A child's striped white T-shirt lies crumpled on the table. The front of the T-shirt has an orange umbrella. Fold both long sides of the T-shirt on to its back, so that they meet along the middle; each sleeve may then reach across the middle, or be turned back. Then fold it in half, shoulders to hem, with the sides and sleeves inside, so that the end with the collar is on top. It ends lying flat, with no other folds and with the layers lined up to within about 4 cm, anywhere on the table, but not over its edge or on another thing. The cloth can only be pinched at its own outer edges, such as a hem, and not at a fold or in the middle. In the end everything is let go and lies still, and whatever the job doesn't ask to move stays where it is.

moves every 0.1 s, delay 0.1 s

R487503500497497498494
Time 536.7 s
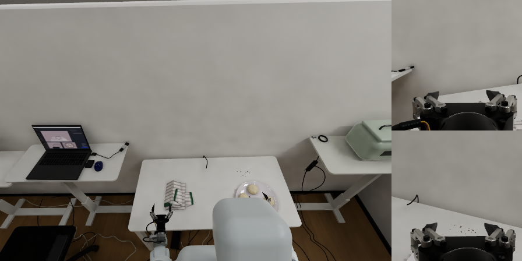C546 R591797393479519596596485524090e600767232 L440785375490511599598516508090e466764213

R473506501493493497494
R464505502492491496487
R463503503492490495490
R465503503493491496493
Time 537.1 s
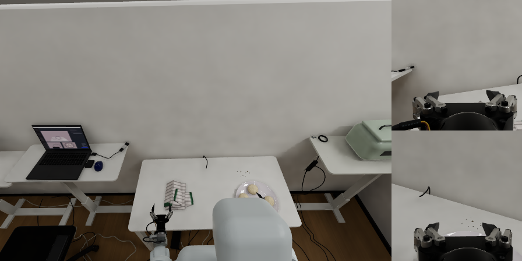C546 R581801393472530591593484534080e603767234 L440785375490511599598516508090e466764213

R465503503493491496489
R463505503492490496490
R465502503493491496493
R466502504493491495489
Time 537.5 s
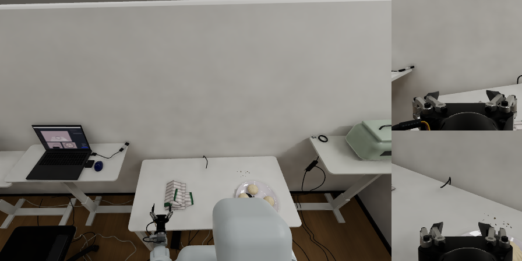C546 R567804393463542583587484547068e607768241 L440785375490511599598516508090e466764213

R463504503493490495491
R466502504494491496493
R466503504493491496489
R464503504492491496490
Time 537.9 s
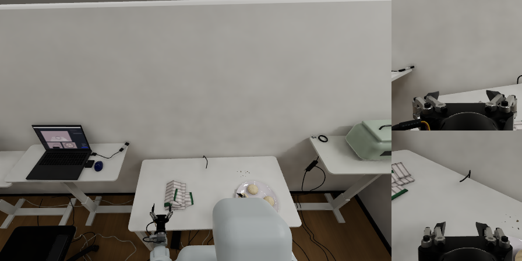C546 R553807392457554572580485559058e610770251 L440785375490511599598516508090e466764213

R467502505493491496493
R467503504493491496489
R466506504492491495491
R467504505493492496493
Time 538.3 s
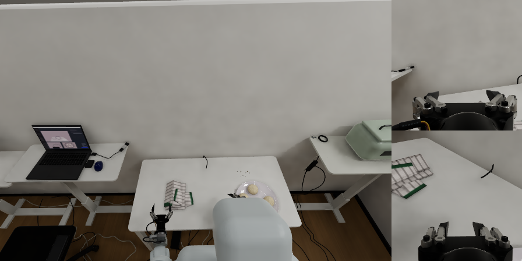C546 R539810392452564560571488570045e614769267 L440785375490511599598516508090e466764213

R469507504491494495492e583418606
R478516501489495489493e566412614
R491520502490497488495e536427594
R491518506491506489500e508446581
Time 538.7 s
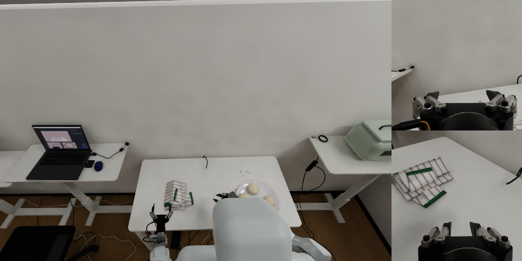C546 R522812391448570548565496576035e628754295 L440785375490511599598516508090e466764213

R482512510493513491500
R465507505494513494500
R457508502493513496500e455508543
R457509502493514497500
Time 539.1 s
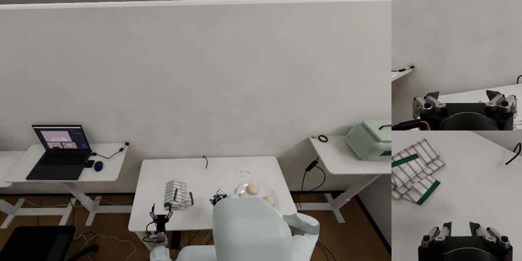C546 R516819394466581547578496563035e622744319 L440785375490511599598516508090e466764213

R456510502493514498500
R455512498492515498500e441518524
R455513497492515498500e439510526
R469505500496507498500
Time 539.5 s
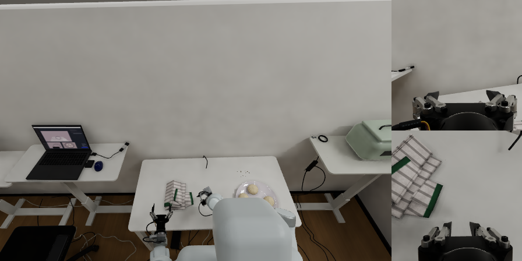C546 R503824394482588544590497543035e602751328 L440785375490511599598516508090e466764213

R473504501497507499500
R479508502495510498500e464495517
R473508499495509499500e462490520
R483501503499504498500
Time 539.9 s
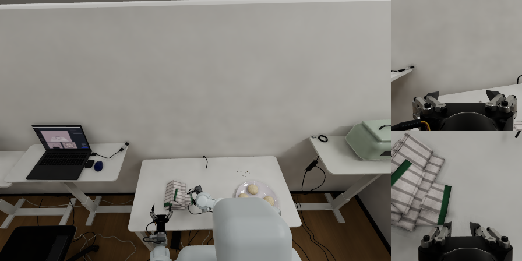C546 R494828393489591540595497531035e587752334 L440785375490511599598516508090e466764213

R487501502499504498500
R488503501497505499500e481488513
R486503500497505499500e481484516
R490500505499503498500
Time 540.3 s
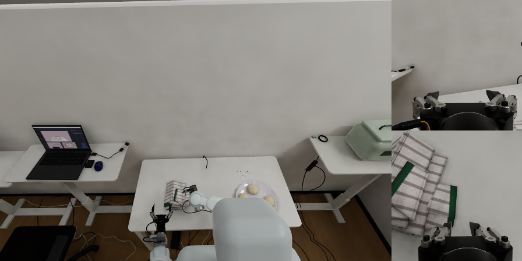C546 R489830393494593537597496524035e579749338 L440785375490511599598516508090e466764213

R491501503499503499500
R492502501499503499500
R492502500499504499500e487487510
R491502500498504500500e487485511
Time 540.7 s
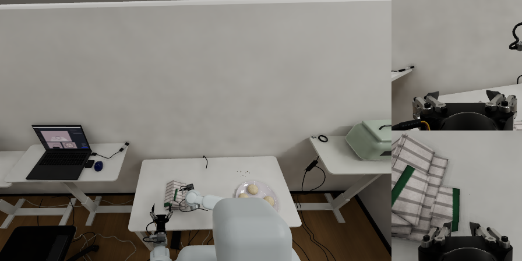C546 R486831394498593535598495520035e573746341 L440785375490511599598516508090e466764213

R495498504
R497498503
hold
hold
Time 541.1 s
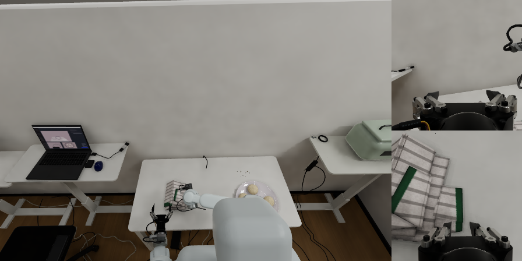C546 R484831394499594535598495518035e570743343 L440785375490511599598516508090e466764213

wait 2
R500503500
R499506500
R500506500
R500507499
R500508499e498495504
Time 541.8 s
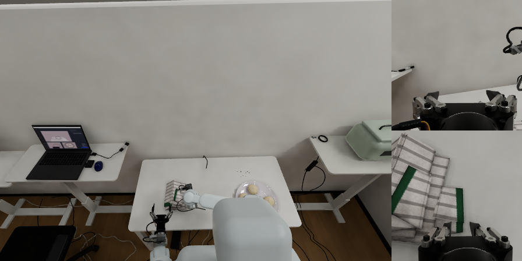C546 R484832394499594535598495517035e570743343 L440785375490511599598516508090e466764213

R500507499e498493504
R501503501
R500503501
R500505500
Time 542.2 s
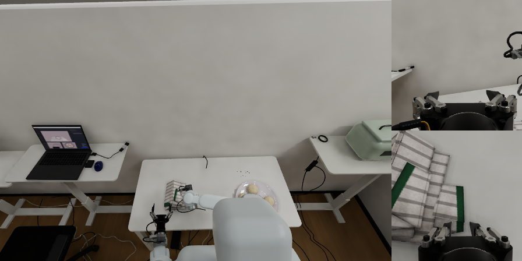C546 R484834394499594534598495517035e569742344 L440785375490511599598516508090e466764213

R500505500
R500506499
R500506499
R500506499
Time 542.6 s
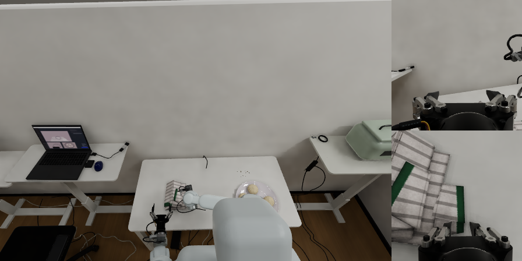C546 R484836394498594535598495517035e569742344 L440785375490511599598516508090e466764213

R500500500
R500500500
hold
hold
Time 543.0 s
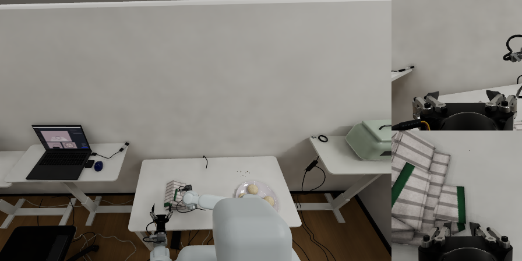C546 R484836395498594535598495517035e568742344 L440785375490511599598516508090e466764213

hold
R501499498500500500491
R502497497500500500491
R502498498500500500468
R502499501500500500473
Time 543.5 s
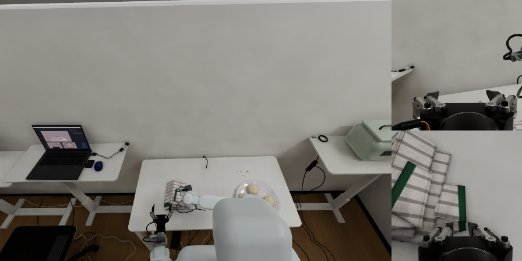C546 R484835394498594535598495518022e569742344 L440785375490511599598516508090e466764213

R501499501501501500484
R501499501501501500489
R501500501500500500489
R501500500500500500489
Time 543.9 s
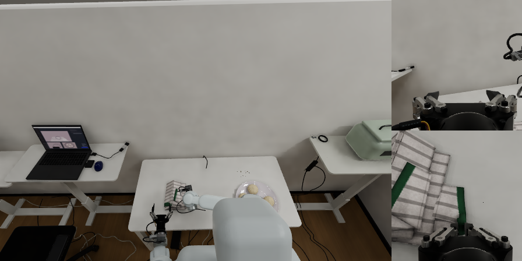C546 R484835394499594535598495517012e569742344 L440785375490511599598516508090e466764213

hold
hold
hold
hold
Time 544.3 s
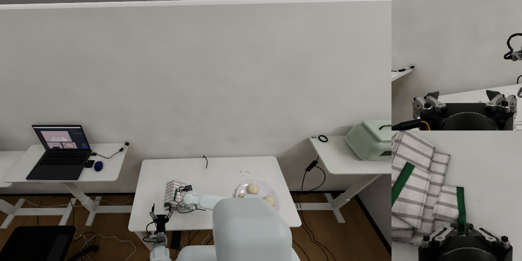C546 R484835394499594535598495517012e569742344 L440785375490511599598516508090e466764213

hold
R504491504503496500490 L500499500500500501495
R507481507506492500490 L500499500501501502495
R511472512505490498490 L500497500501501502485e471496496
R514468514503490496490 L500499500500501503487e462494495
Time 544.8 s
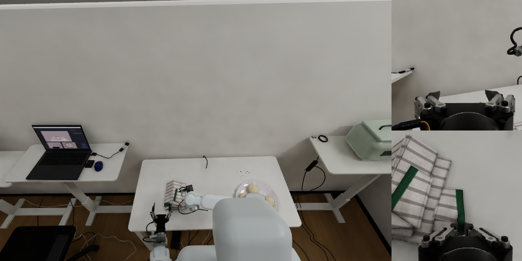C546 R485831395496592539597494524012e573740345 L439785375490510599598517508084e464764213

R514464517503490495490 L503500500500502503491
R509476512502493497490 L503499500
R509476512503493497490e509471512 L501498499501501502490e471494499
R511472511503491496490e510464514 L501498499501501503490e462492499
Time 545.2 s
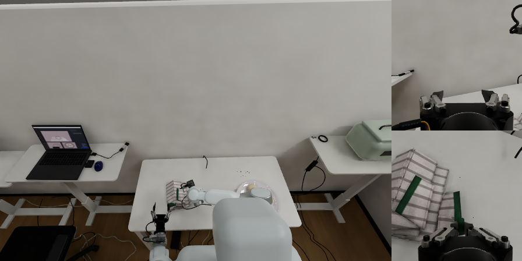C546 R489820400496591541593488535012e578732349 L439784375490509599598520507072e455762212

R514463517505489495490 L503499500501503503492
R509475513503493497490 L503500500
R509477512505493498490e509471507 L501500500500501502490e475494502
R510472512507490497490e513464507 L501498500501501502490e470492503
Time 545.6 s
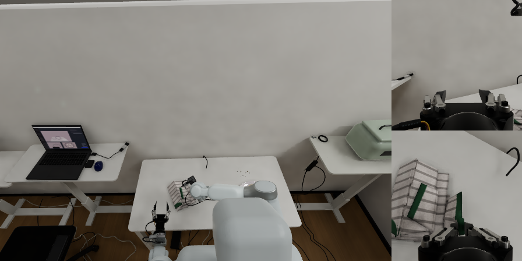C546 R493809404495589545587482546012e583721353 L439783375492508599597523506062e445760212

R513467515508490497490 L504498500501502503493
R513466515508490496490 L503499500501501503495
R514467514508489494490e510460504 L502499501501501503500
R511472512506491494490e505457504 L502499501e485496503
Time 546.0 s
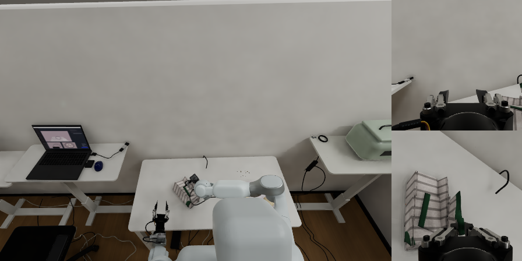C546 R496798409491585552579474556012e588709354 L440783375493507600596526505053e438758212

R512468515508491493490 L502498501501501502500e483496504
R512466514509489492490 L504497502501502503500
R509474510507492494490e502463499 L503498501501501503500
R510474511508492494490e500458498 L502498502501501503500
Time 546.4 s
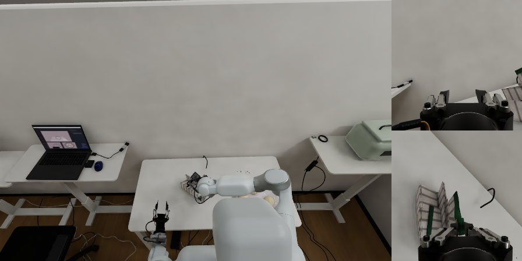C546 R500786413491580560568461562012e591695355 L441782376494505600596529504051e434758213

R511468513511489492490 L503498502501501503500
R507475509508492494490 L503498502
R510476509507493494490e500466495 L503498502502501502500
R511471511510490492490e499458492 L503498503502502503500e493500504
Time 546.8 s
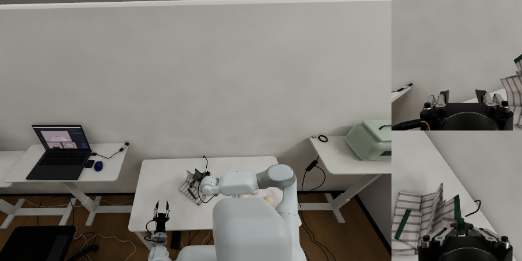C546 R503777417490573567557449564012e592683354 L442781376495504600595532504051e433758214

R508474511509492494490 L502499502e493499503
R507476509507493494490 L503498502501501502500
R511471511508491491490e496462489 L504497502501501503500
R510474510507493493490e491459489 L503497502
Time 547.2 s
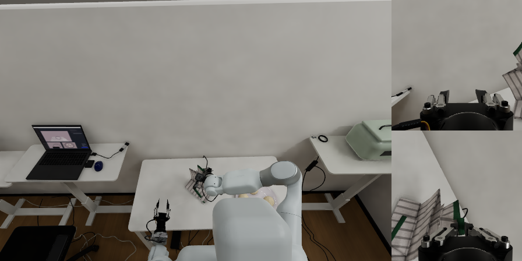C546 R506767421487566574543437564012e592671351 L443781377496503600594535503051e432758215

R509471511507494492490 L502498502501501503500
R509468511507492489490 L503497502502501503500
R509471511507493491490e490464485 L503498502502501502500
R510471512506493491490e486460482 L503498502501501503500
